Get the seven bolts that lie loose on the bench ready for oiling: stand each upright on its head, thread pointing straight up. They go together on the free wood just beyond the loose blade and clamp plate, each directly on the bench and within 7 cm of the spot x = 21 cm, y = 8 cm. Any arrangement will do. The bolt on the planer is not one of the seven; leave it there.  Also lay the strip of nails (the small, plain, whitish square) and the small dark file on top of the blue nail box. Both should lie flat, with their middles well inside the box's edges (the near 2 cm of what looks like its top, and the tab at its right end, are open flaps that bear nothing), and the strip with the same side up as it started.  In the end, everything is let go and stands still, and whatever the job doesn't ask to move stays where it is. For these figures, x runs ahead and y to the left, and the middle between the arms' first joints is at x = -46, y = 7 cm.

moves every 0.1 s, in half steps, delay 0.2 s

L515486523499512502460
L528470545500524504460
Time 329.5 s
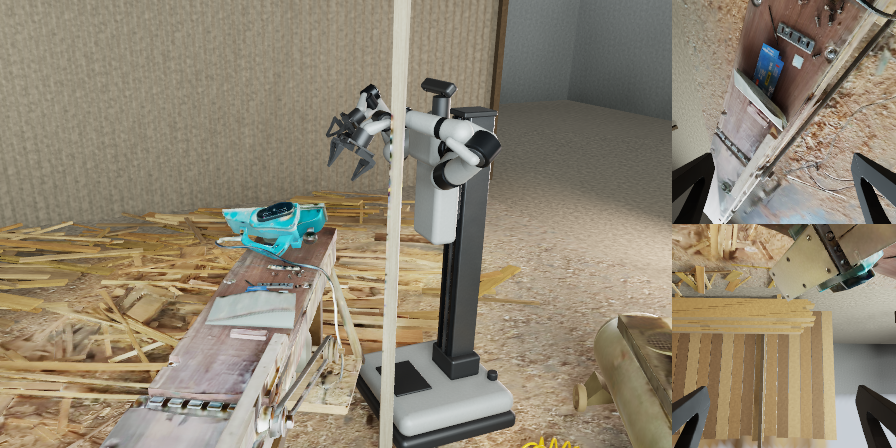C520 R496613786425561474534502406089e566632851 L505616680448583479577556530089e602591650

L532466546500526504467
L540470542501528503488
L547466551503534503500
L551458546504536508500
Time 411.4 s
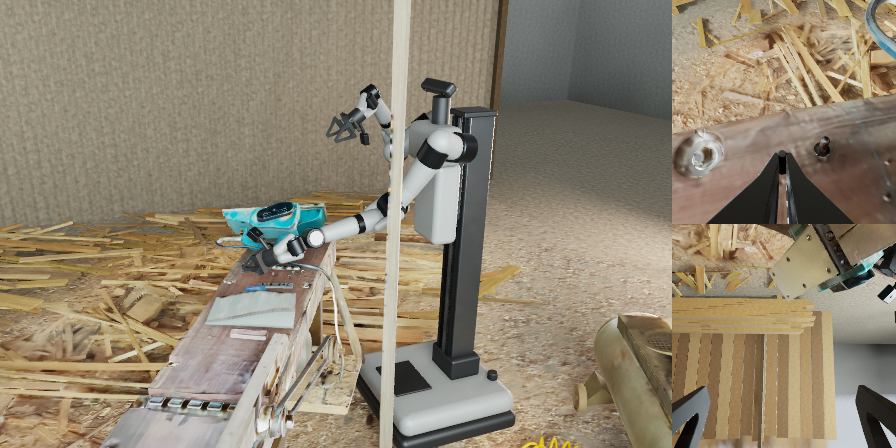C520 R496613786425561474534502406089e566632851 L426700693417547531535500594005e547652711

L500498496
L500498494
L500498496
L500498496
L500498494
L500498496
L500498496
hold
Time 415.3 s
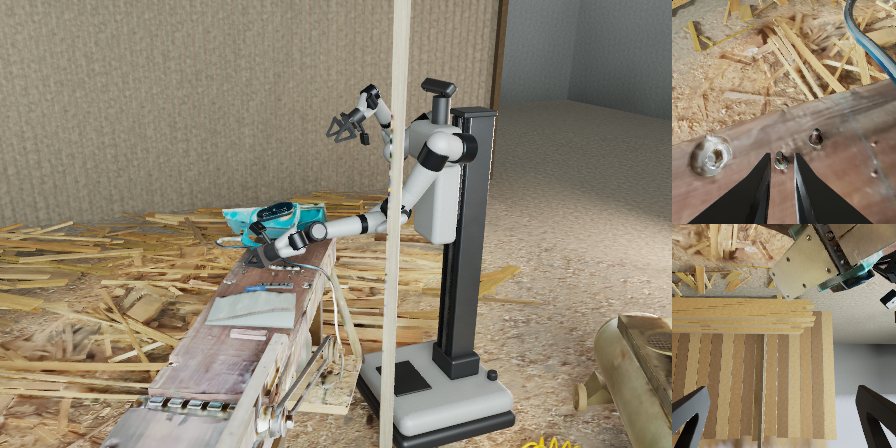C520 R496613786425561474534502406089e566632851 L429693694423552536550514586015e551656711

L558518504449552477500e512510496
L568526495449548471500e512510496
L570526483450542467500e511510498
L567522475457532467500e509508499
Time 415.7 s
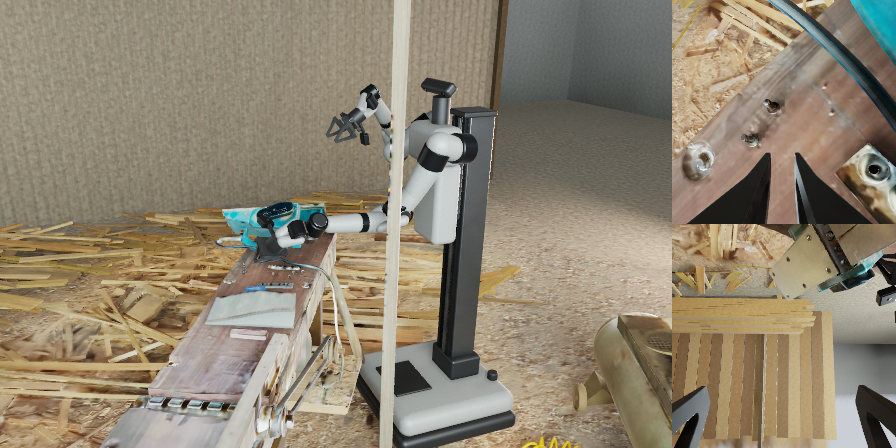C520 R496613786425561474534502406089e566632851 L440695695447576538579529553015e552657711

L556516476467524473500e509508499
L538512484479514482500e506506500
L519508494490506492500e504504501
L508506503
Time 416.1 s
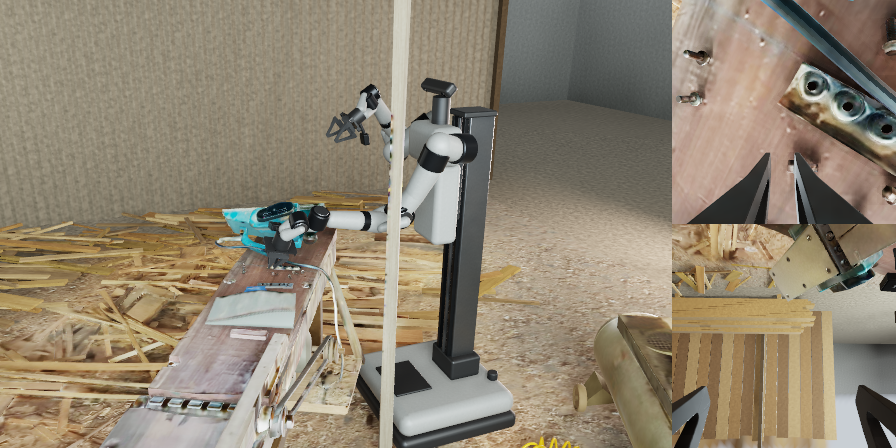C520 R496613786425561474534502406089e566632851 L451698690467591525592524532015e553658710

L506504502
L504502501
L504502501
L503504503
L504504501
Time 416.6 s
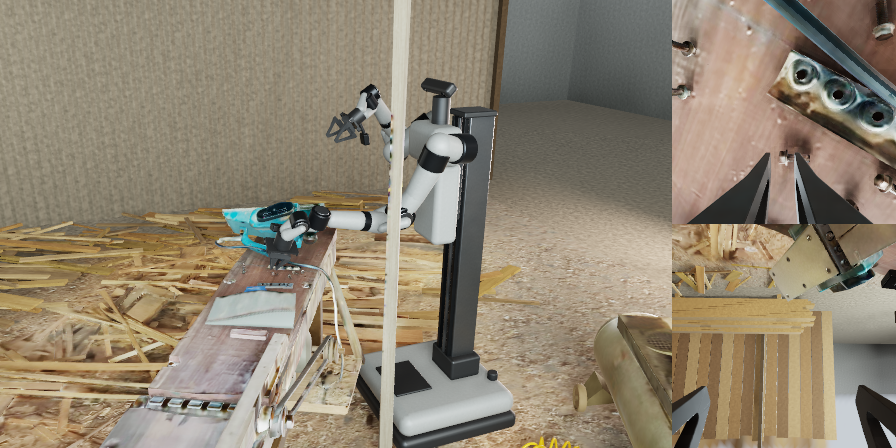C520 R496613786425561474534502406089e566632851 L451699690468591524592524532015e554659710

hold
hold
hold
hold
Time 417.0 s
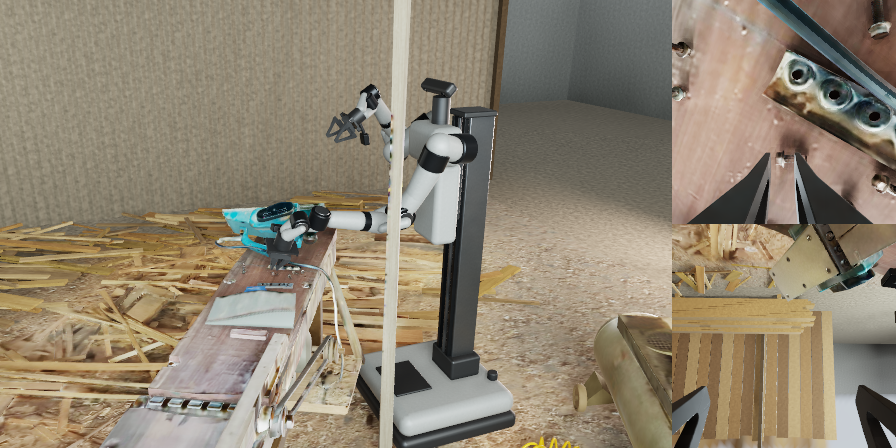C520 R496613786425561474534502406089e566632851 L451699690468592524592524531015e554659710

L502504501500500494518
L502508501500498489518
L499510502501498492511
L497514501
L497516501
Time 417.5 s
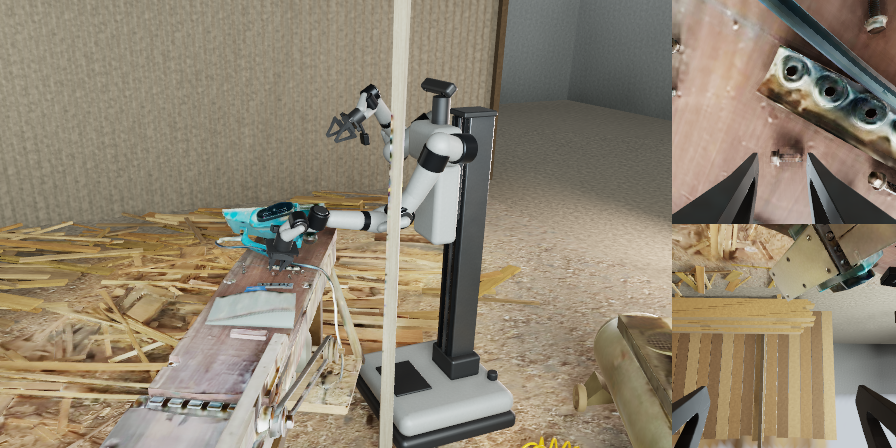C520 R496613786425561474534502406089e566632851 L452701690473593523593519530032e553658710

L498514499
L497506497
L497502497
L497502497
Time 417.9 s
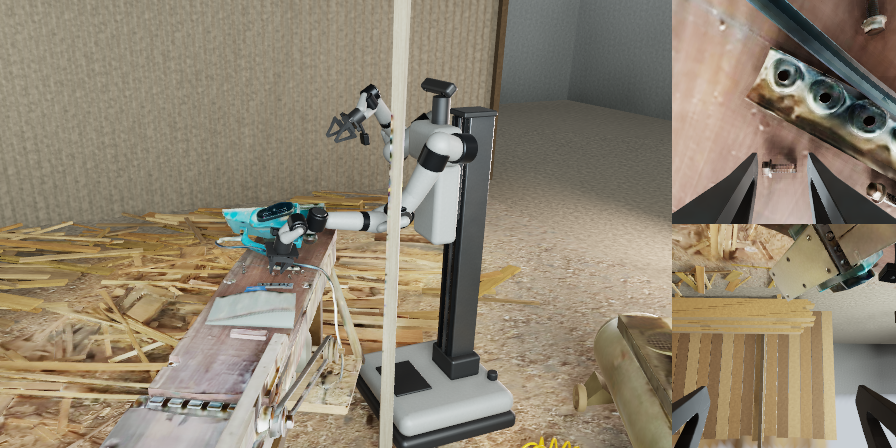C520 R496613786425561474534502406089e566632851 L452703691474594524594518530032e553658710

L495502496
L495500496
hold
hold
hold
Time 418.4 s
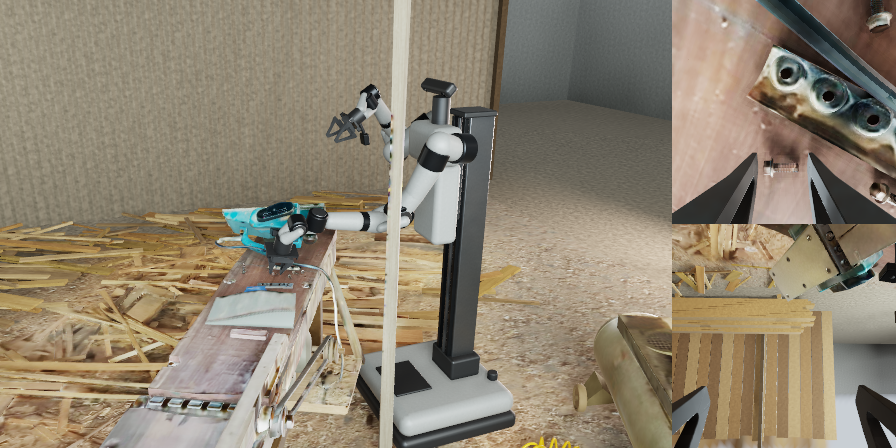C520 R496613786425561474534502406089e566632851 L452703690473593524593519531032e553658709

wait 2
L500504500500500500486
L500504500500500500486
L502504501500500500491
hold
L500486500
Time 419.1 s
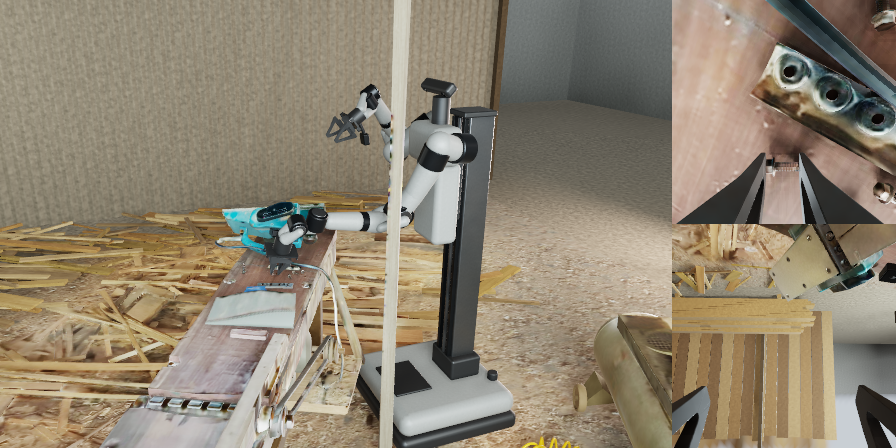C520 R496613786425561474534502406089e566632851 L452703690473593523593519531021e553658710

L500472500
L504468500499496502507
L509464499501492503500
L516472502504488501500
L522478499504486501500
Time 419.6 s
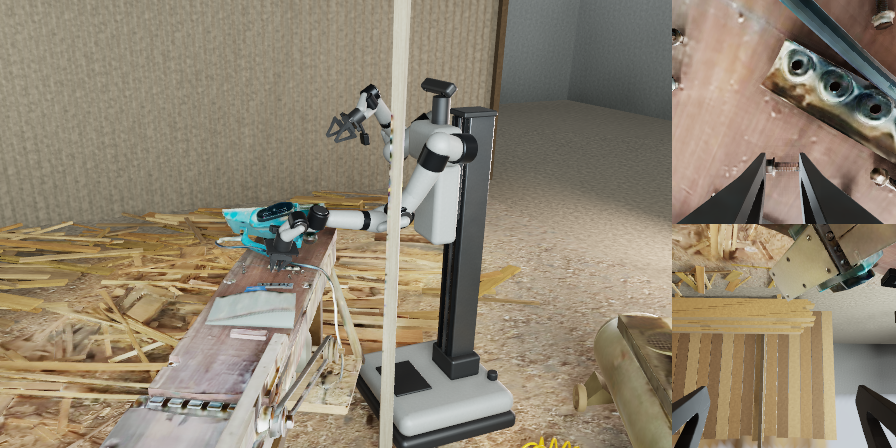C520 R496613786425561474534502406089e566632851 L452698689471593523592521534021e554659711

L529484498503484503500
L530488498505484504500e531526514
L535494498506482502500e532526512
L538500495506482500500
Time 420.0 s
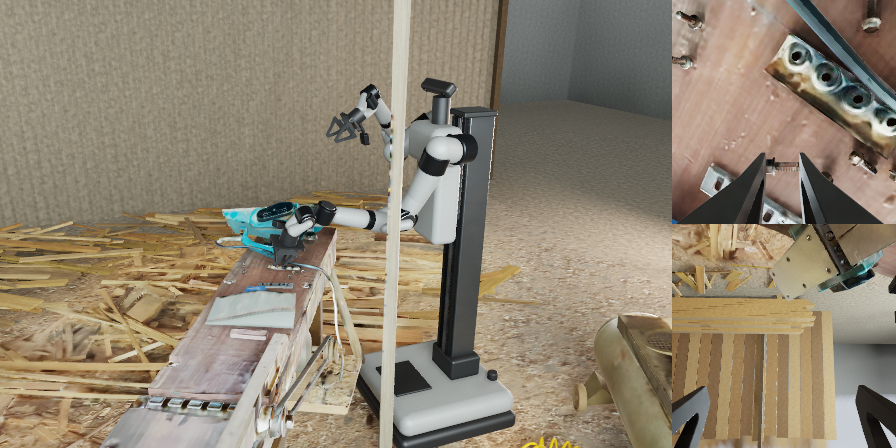C520 R496613786425561474534502406089e566632851 L457694687465591521586523546021e558663715

L542506496506484500500
L544512497505484498500
L540518500505486498500
L533520502505490498500
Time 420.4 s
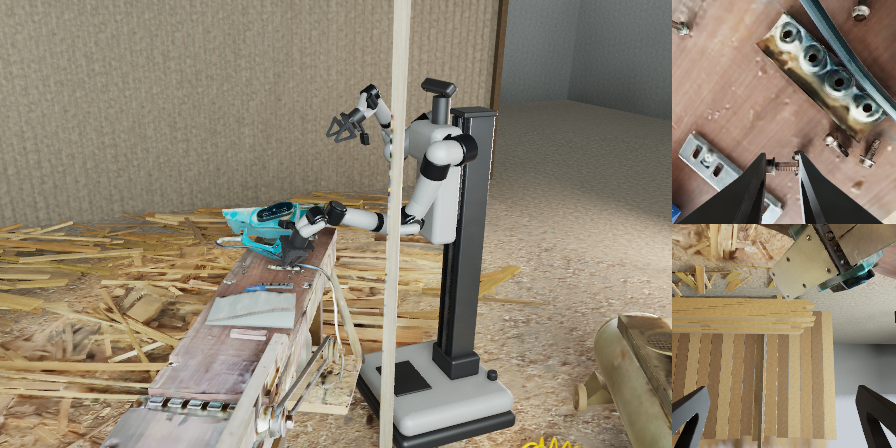C520 R496613786425561474534502406089e566632851 L464695685461590520579522557021e564667718

L527516501505492498500
L518512502503494499500
L512510502
L509510505501498498500
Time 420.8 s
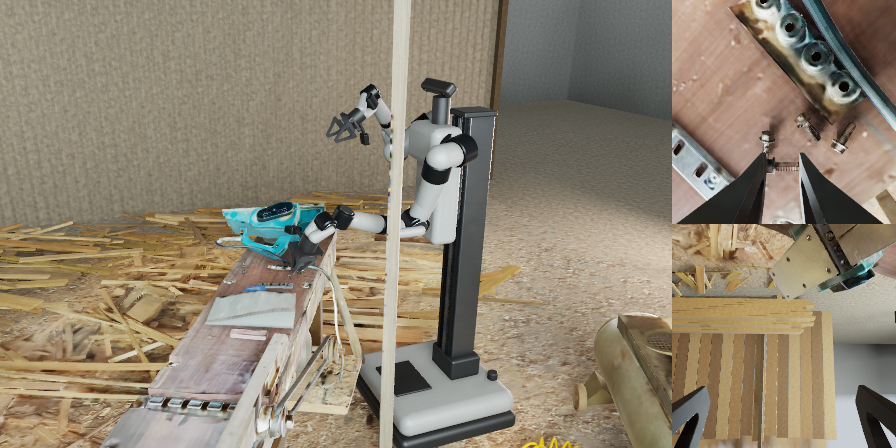C520 R496613786425561474534502406089e566632851 L469699685461590520575518563021e568669721

L506506502
L506506502e512506492
L506508502500498500500e514508492
L506508500
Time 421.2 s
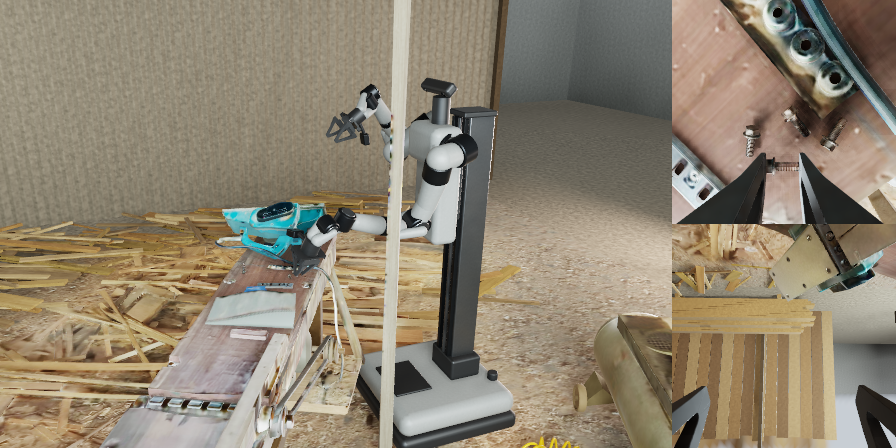C520 R496613786425561474534502406089e566632851 L471702685463591520575517564021e569670721

L503500503
L502500505
L502500505
L502500505
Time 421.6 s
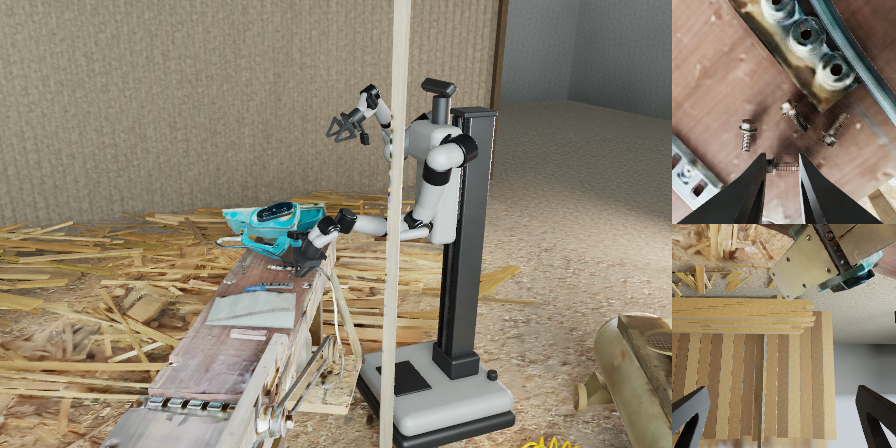C520 R496613786425561474534502406089e566632851 L472703685462591519574517565021e570671720

L502500505
hold
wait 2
L499500502502500501514
L500500500502500501508
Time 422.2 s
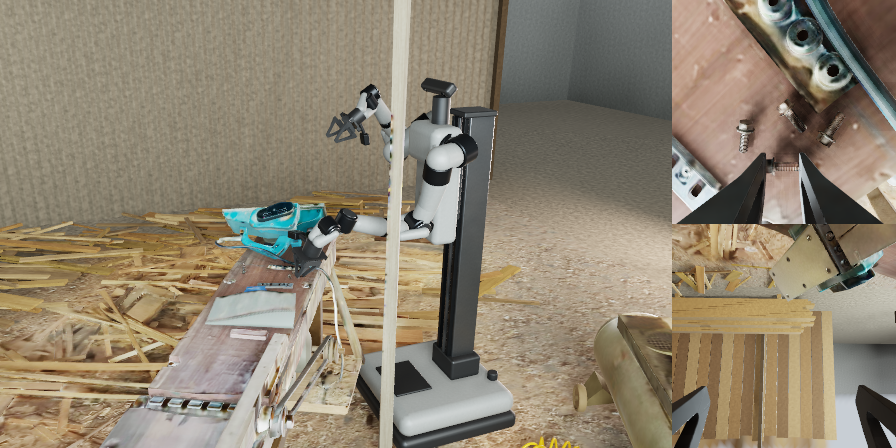C520 R496613786425561474534502406089e566632851 L472703685462591519574517565021e570671720

hold
hold
hold
hold
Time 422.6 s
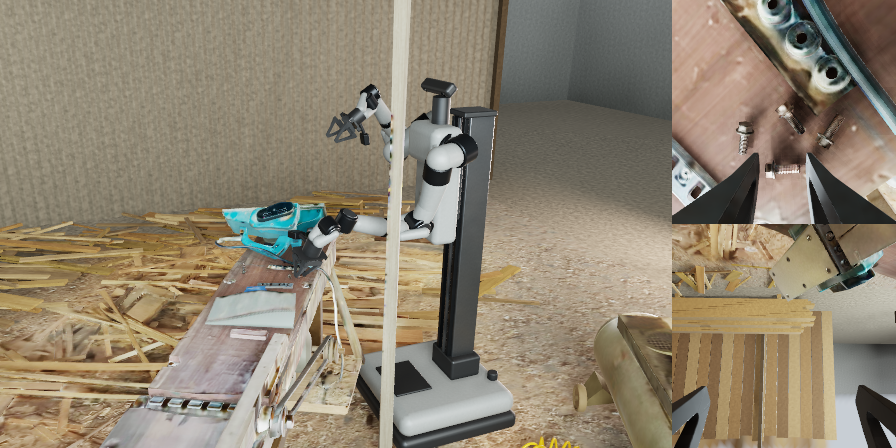C520 R496613786425561474534502406089e566632851 L472703685462590520574517565030e571671720

L500486500
L500474500
L501472498
L497476501
L498484499
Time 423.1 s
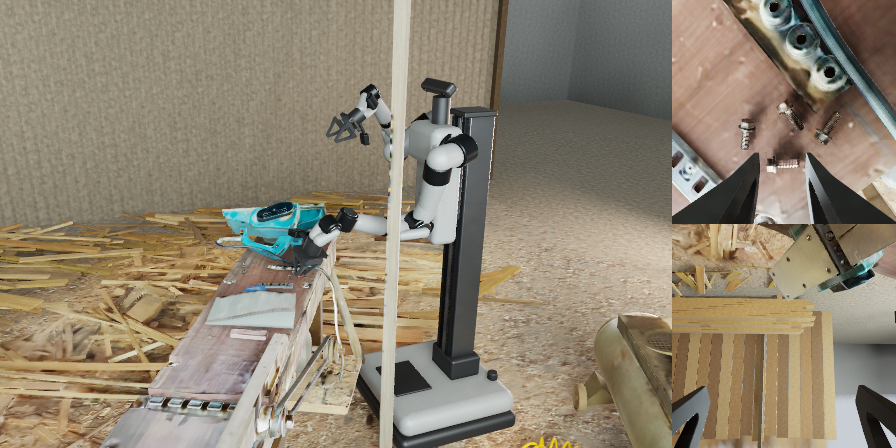C520 R496613786425561474534502406089e566632851 L472700685462590521574516565030e570671720

L496490499
L498494499
L498494499
L498494499
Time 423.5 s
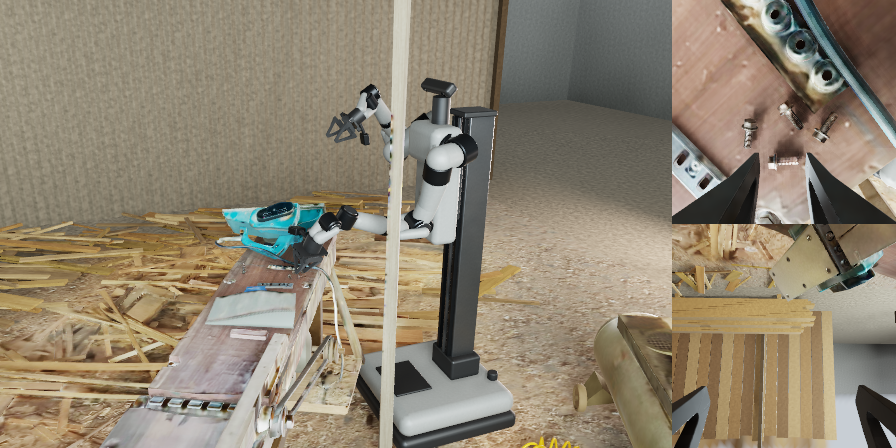C520 R496613786425561474534502406089e566632851 L472699685462590521574517565030e570671720

L498494499
L498494499
L498496499
hold
hold
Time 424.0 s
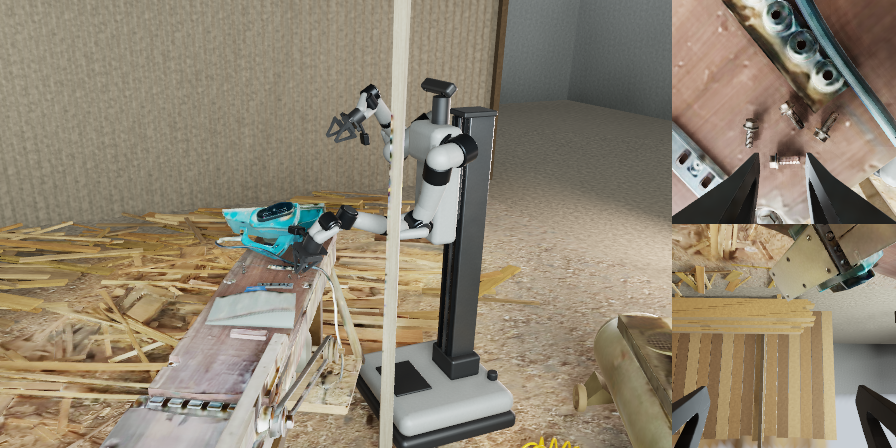C520 R496613786425561474534502406089e566632851 L472699685462590520574517565030e570671720

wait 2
L500498500496502499500e501500498
L499498497489508500500e502500494
L495494496480518501500e504502489
L493494489470526502500e507504481
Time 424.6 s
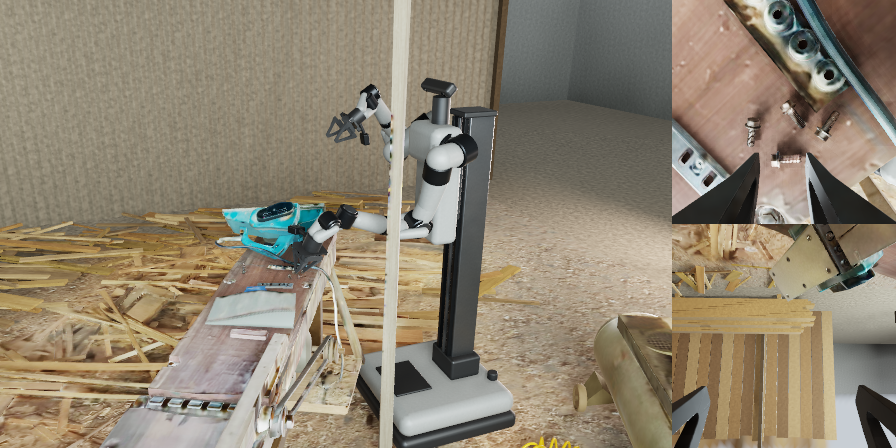C520 R496613786425561474534502406089e566632851 L472698685463591518577519562030e570671719

L491492490463534501500e509504476
L487490489456542503500e510504472
L488492491452546502500e512504468
L489494494449550500500e512504466
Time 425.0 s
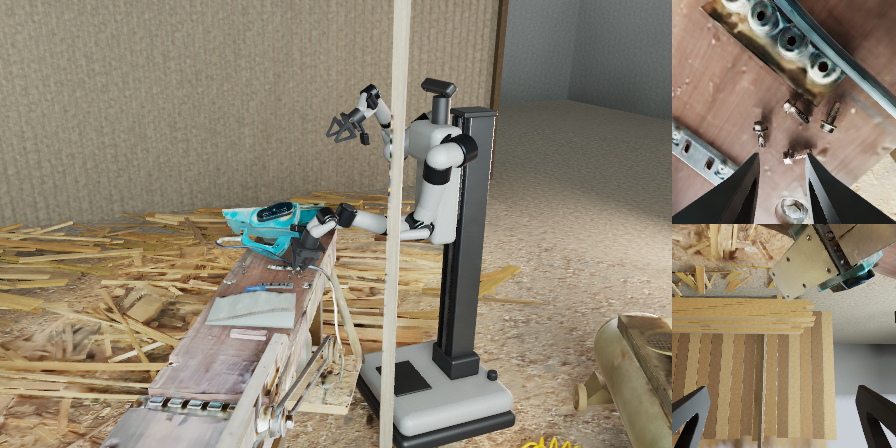C520 R496613786425561474534502406089e566632851 L470696684465594504589532533030e572671715

L492496499448554498500e513502464
L496500500448556496500e512502462
L501504503451558493500e513500460
L506510502452556491500e513500460
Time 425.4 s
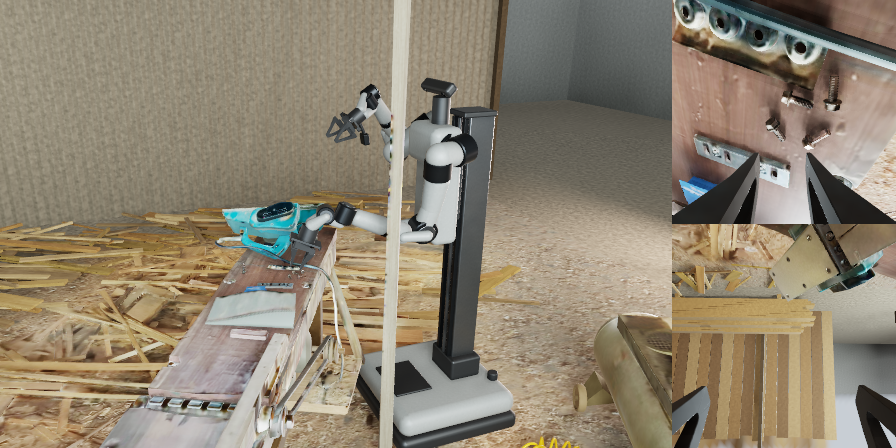C520 R496613786425561474534502406089e566632851 L469695685465592484593533485030e574672709

L509514503455554490500e514498462
L513516505460552487500e511498464
L515518499464546487500e511496466
L516518497471540487500e508496471
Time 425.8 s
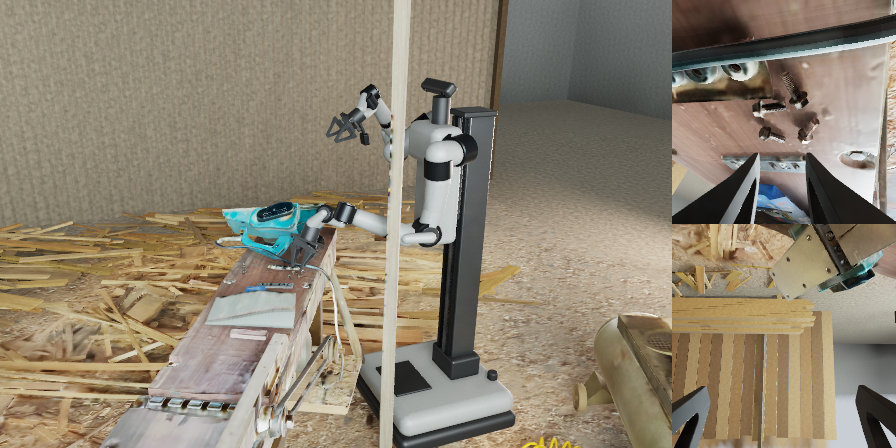C520 R496613786425561474534502406089e566632851 L471697685464589472584518448030e576671703

L517518500476534489500e508496477
L513514499482526491500e507498481
L509512499489516494500e505498487
L503504499496508499500e500498494
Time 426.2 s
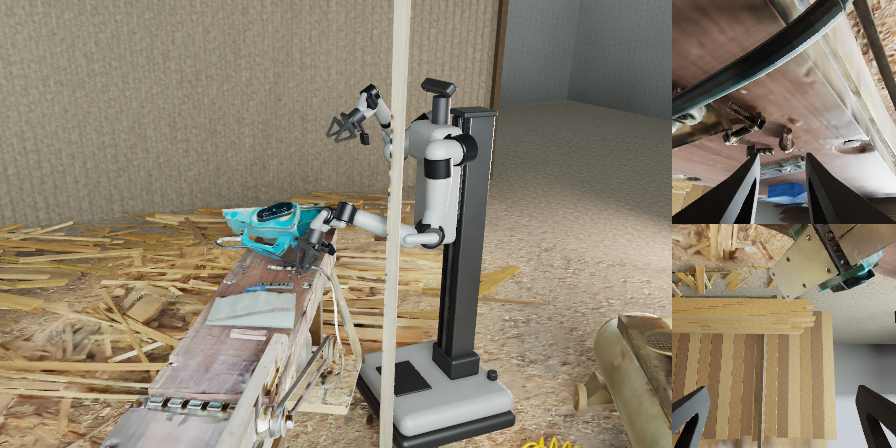C520 R496613786425561474534502406089e566632851 L474700685463586464570500428030e577671698

L501504503
L501504503
L501504503
L502504501
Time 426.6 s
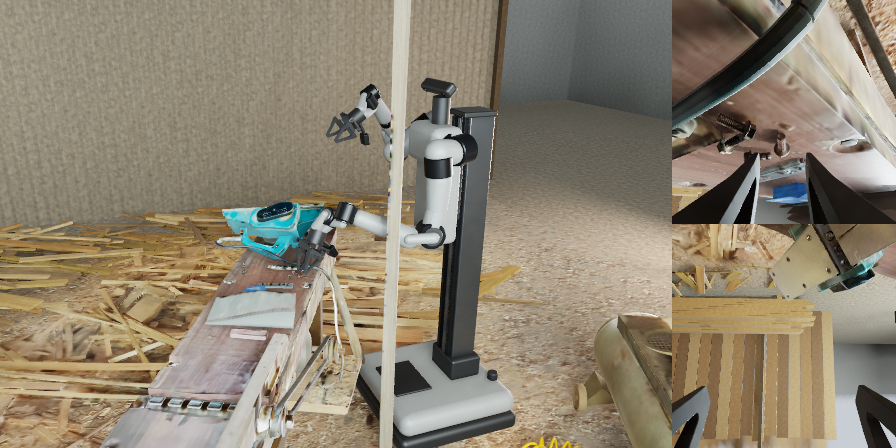C520 R496613786425561474534502406089e566632851 L474700685463586464569499427030e577671697

L502504501
hold
hold
hold
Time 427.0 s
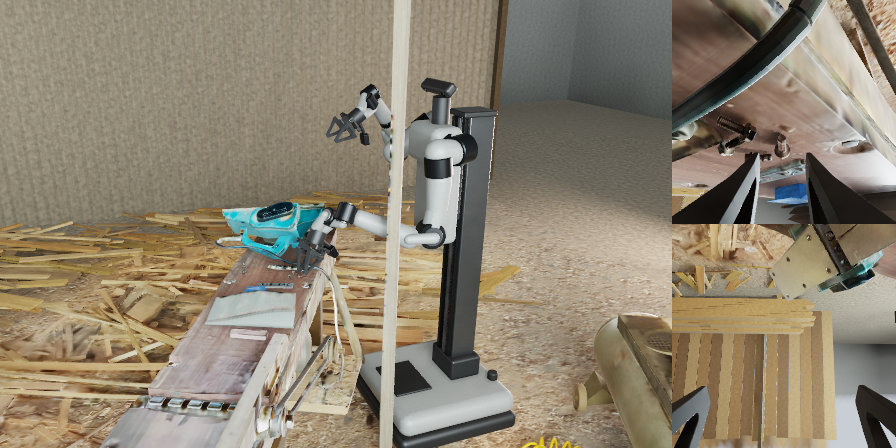C520 R496613786425561474534502406089e566632851 L474700685462586464568499427030e577671697

L500504500500500500487
L498508499503500499487
L497514501503500499493
L499516502
L501518498
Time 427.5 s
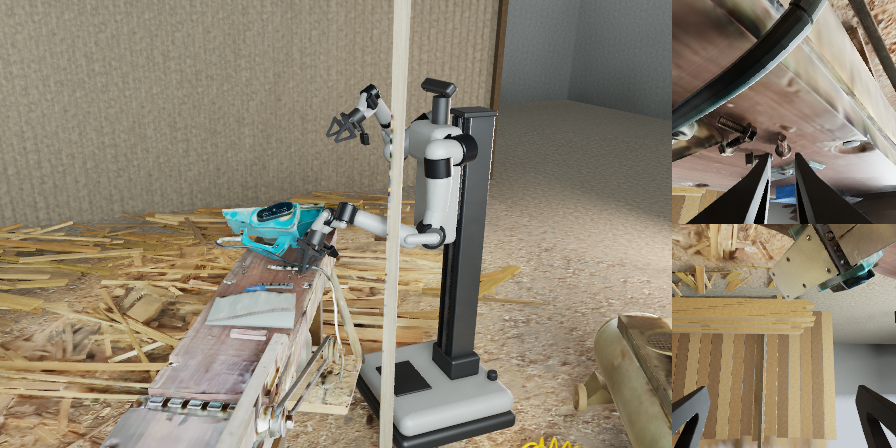C520 R496613786425561474534502406089e566632851 L474701685462586465567500426016e577671697

L501514498
L502510501
L499506502
L499504502
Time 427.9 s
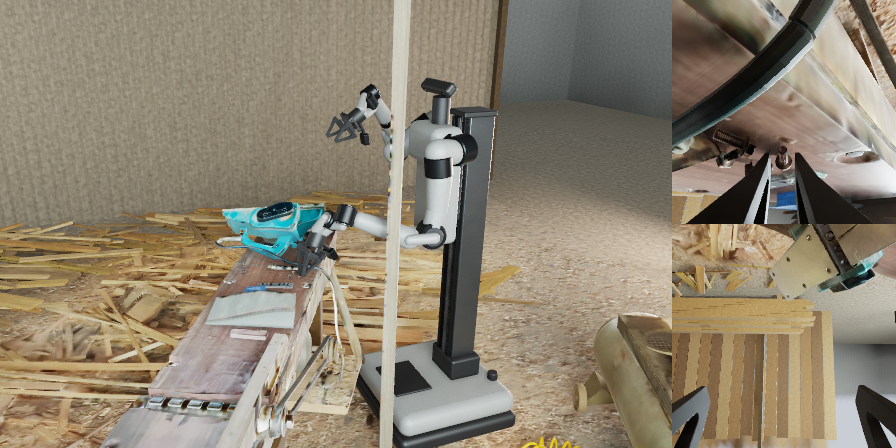C520 R496613786425561474534502406089e566632851 L474702685462586465567500426016e578671697

L500504500
hold
hold
hold
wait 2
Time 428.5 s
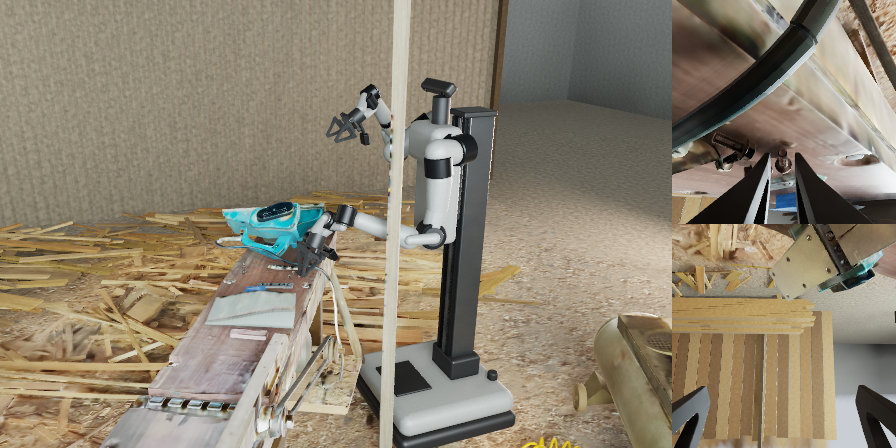C520 R496613786425561474534502406089e566632851 L474703685462586465567500426016e577670697

L497500497500500500494
L492500493500500500494
L490500492
L494500493
L498502495
L500502496
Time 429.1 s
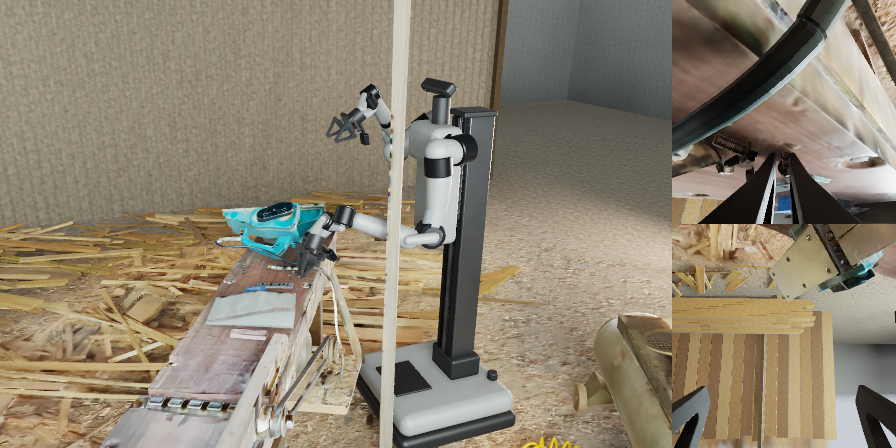C520 R496613786425561474534502406089e566632851 L473703685462586466567500426009e577670696

L501502496
L501502496
L500500496
L500500496
hold
L501502496
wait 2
L501500498500498500495
L501500498500498500495
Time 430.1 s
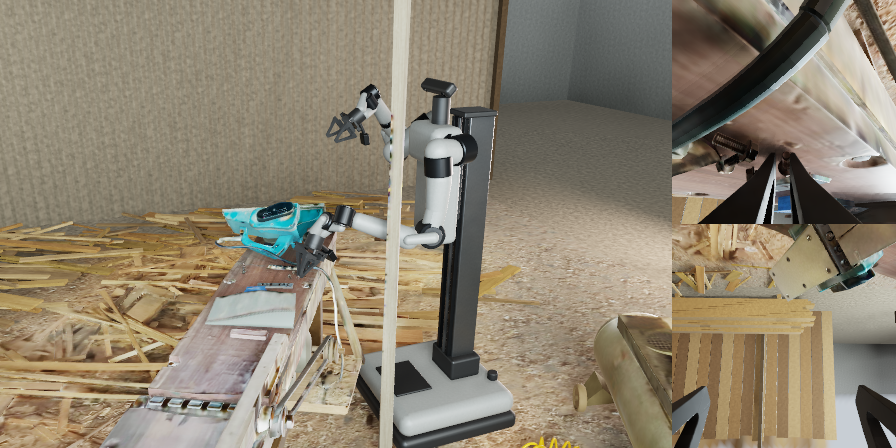C520 R496613786425561474534502406089e566632851 L472703684462586465567500426007e577670696

hold
hold
L501486503
L499472502500498500506
L497466503506496502500
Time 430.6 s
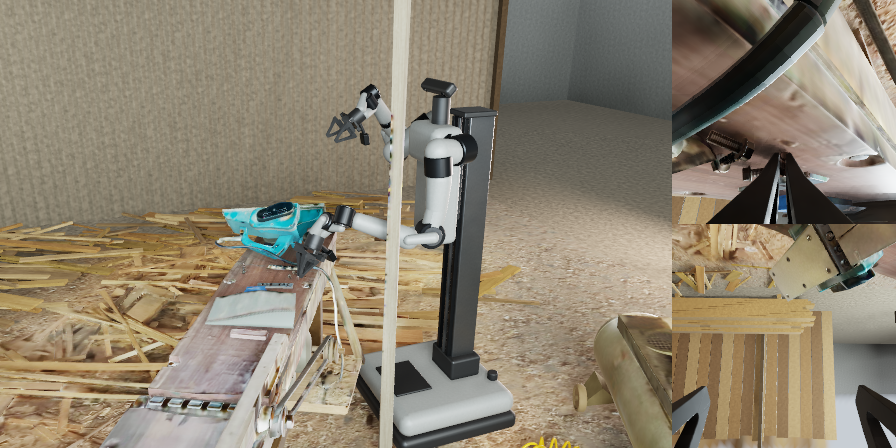C520 R496613786425561474534502406089e566632851 L473703683463586464568499427004e576670697

L490462509511494506500
L486468510516492508500
L484472513520490509500
L483476513524486511500
